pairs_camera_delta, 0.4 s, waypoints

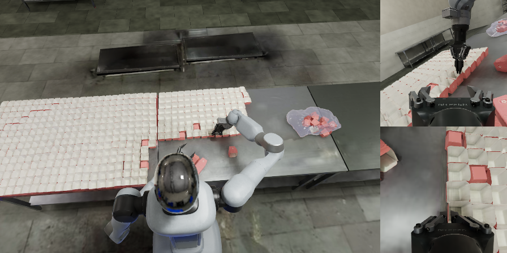R 167 61 1564, -42 40 81, -8 -91 40, 9. L 3 147 1416, 56 -55 62, 70 71 -1, 79. Camera 1428, 0 -52 -85

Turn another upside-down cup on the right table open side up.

R: position x=-80 y=-73 z=+11 rotation rx=+0.5 ry=-2.2 rz=-3.2 grip=+40 | L: rotation rx=+0.0 ry=+0.0 rz=+0.0 grip=+1
